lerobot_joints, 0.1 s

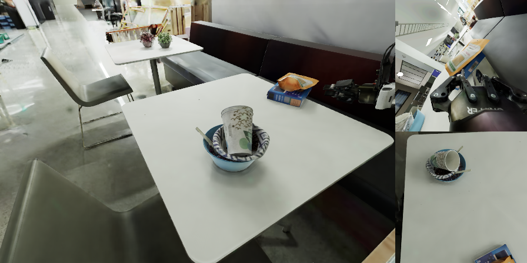R joints -69 50 13 -108 95 115 73, 526 -401 54, 95 25 -20, 1 -63 -78, 40. Camera 121 441 422, 71 -37 -60, -48 -88 -4
{"j1.pos": -69.1, "j2.pos": 50.4, "j3.pos": 13.1, "j4.pos": -108.0, "j5.pos": 95.4, "j6.pos": 115.0, "j7.pos": 72.8, "grip.pos": 45}

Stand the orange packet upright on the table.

{"j1.pos": -70.0, "j2.pos": 58.7, "j3.pos": 13.2, "j4.pos": -96.4, "j5.pos": 92.2, "j6.pos": 109.3, "j7.pos": 89.6, "grip.pos": 45}
